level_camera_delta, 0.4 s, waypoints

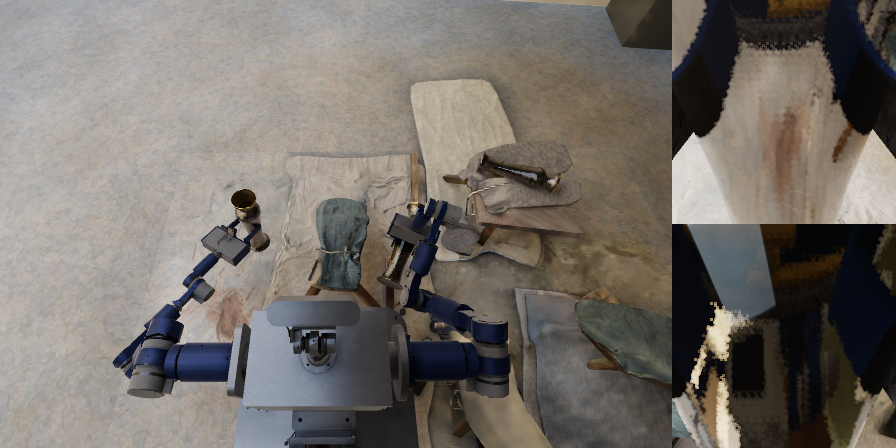R 230 1149 561, -9 99 6, 92 11 -39, 72. L -352 1159 675, 53 17 83, 85 0 -53, 77. Camera 1502, -1 87 50, 100 1 0

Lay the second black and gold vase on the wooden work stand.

R387475531502481503459 L412580467501479499460
